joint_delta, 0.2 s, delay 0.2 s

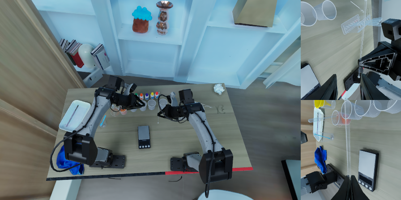R joints 12 73 55 -50 -46 17, 235 -57 179, 11 76 -64, 13 -65 -75, 3. L joints -10 82 68 -56 51 -17, 269 48 216, 8 -81 -58, -10 -59 80, 31. Camera -105 -13 987, 47 1 -88, 4 -100 1

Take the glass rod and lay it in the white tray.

R548498497585470589497 L494497496539522483501
